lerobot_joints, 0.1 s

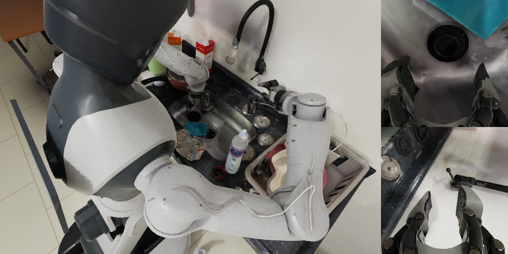R joints -10 -46 24 -79 -123 -28 -42, 567 -79 221, 34 84 -42, 16 39 91, 38. L joints -6 -60 31 -78 34 -43 -40, 448 195 -63, 1 1 -100, -98 22 -1, 87. Camera -55 -353 777, 39 45 -81, 77 -64 1
{"right_j1.pos": -10.2, "right_j2.pos": -45.7, "right_j3.pos": 24.2, "right_j4.pos": -79.3, "right_j5.pos": -123.0, "right_j6.pos": -28.2, "right_j7.pos": -41.6, "right_grip.pos": 32, "left_j1.pos": -6.5, "left_j2.pos": -60.1, "left_j3.pos": 30.8, "left_j4.pos": -78.4, "left_j5.pos": 34.3, "left_j6.pos": -43.4, "left_j7.pos": -40.4, "left_grip.pos": 72}

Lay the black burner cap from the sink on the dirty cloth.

{"right_j1.pos": -10.2, "right_j2.pos": -45.7, "right_j3.pos": 24.2, "right_j4.pos": -79.3, "right_j5.pos": -123.0, "right_j6.pos": -28.2, "right_j7.pos": -41.6, "right_grip.pos": 32, "left_j1.pos": -4.9, "left_j2.pos": -60.4, "left_j3.pos": 31.0, "left_j4.pos": -77.3, "left_j5.pos": 37.6, "left_j6.pos": -43.9, "left_j7.pos": -37.5, "left_grip.pos": 72}
